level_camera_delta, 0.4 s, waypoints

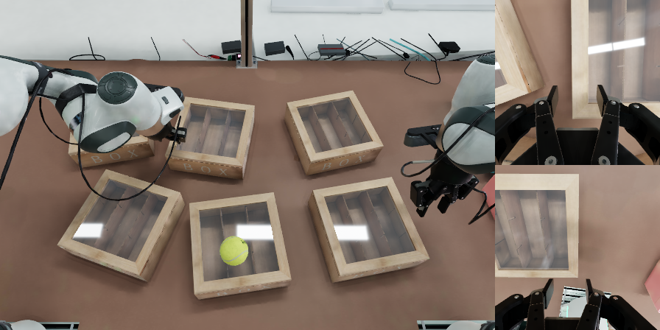R 425 685 288, 5 95 -31, 99 0 16, 50. L -226 772 547, 5 94 33, 99 1 -17, 54. Camera 881, 0 86 51, 100 0 0

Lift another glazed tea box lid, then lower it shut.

R500500500500500500499 L503501508501500500501
